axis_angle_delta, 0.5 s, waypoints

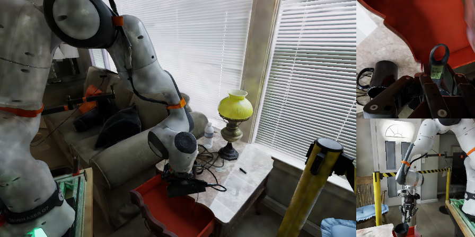R 453 48 164, 7 42 -90, -98 20 2, 21. Camera 241 -480 765, 35 82 -45, 92 -40 -1

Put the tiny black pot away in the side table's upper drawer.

position: -1.3 0.7 -17.9; rotation: -0.02 -0.05 1.00 21.5; gripper: 0.0
